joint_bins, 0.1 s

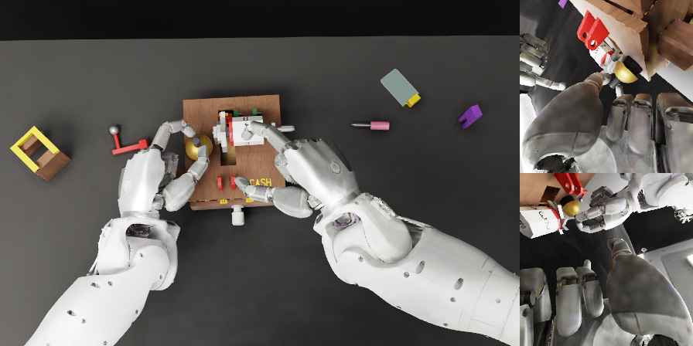R joints 56 -42 7 93 -88 -38 -7, 477 -12 186, 34 80 -49, -94 26 -23, 54, tips -55 -61 198, -51 -124 197, -23 -75 100, -5 -78 94, 15 -85 83. L joints 41 -29 24 70 -80 -40 1, 538 65 105, 53 -76 -38, 83 55 8, 21, tips -41 82 194, -39 110 193, -17 77 102, 2 78 96, 21 80 84. Camera 260 -6 1026, 23 -3 -97, -11 -99 0

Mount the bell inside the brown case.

128 128 128 128 128 128 128 149 128 128 128 128 128 128 128 128 128 128 128 128 128 128 128 130 127 129 124 132 140 141 61 128 128 128 128 128 128 128 128 128 128 128 128 128 128 128
